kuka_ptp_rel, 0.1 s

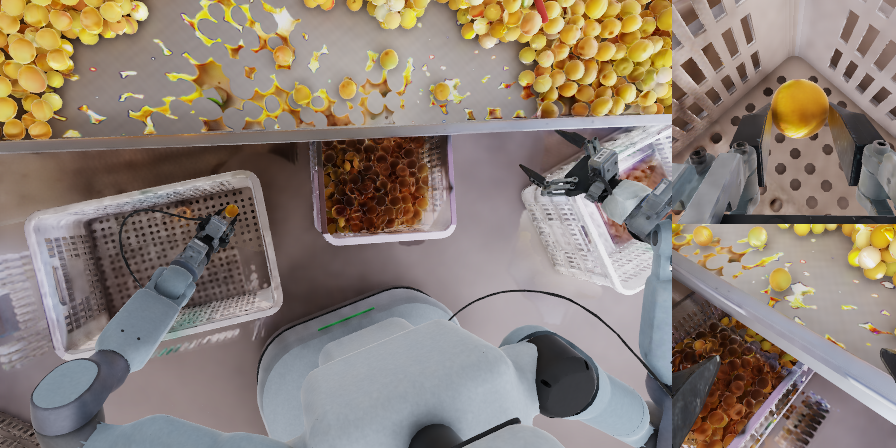R joints -133 51 109 123 51 -34 -51, 304 -447 531, 75 30 -59, 39 -92 3, 101. L joints 9 -36 91 -80 -62 -16 3, 408 193 77, 43 -56 -71, -79 -61 0, 35. Camera 348 91 1318, -6 -13 -99, -34 -93 15

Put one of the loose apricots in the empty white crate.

L: PTP_REL {A1 0.08, A2 -0.09, A3 -0.17, A4 -0.02, A5 0.05, A6 0.21, A7 -0.10}
L: GRIP(29.8)
